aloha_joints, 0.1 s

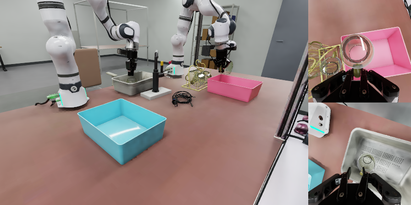R joints 59 -3 26 -143 -6 127 -117, 65 -127 148, 10 -22 -97, -44 86 -24, 44. L joints 17 13 -40 -126 30 128 -122, 515 382 171, 5 27 -96, 98 -18 0, 17. Camera 990 -823 429, -64 65 -40, 71 70 1
[0.294, 0.224, -0.705, -2.194, 0.519, 2.238, -2.137, 0.20, 1.024, -0.060, 0.445, -2.498, -0.112, 2.222, -2.047, 0.50]

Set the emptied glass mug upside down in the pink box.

[0.287, 0.273, -0.674, -2.174, 0.592, 2.241, -2.172, 0.00, 1.024, -0.053, 0.445, -2.493, -0.113, 2.221, -2.045, 0.50]
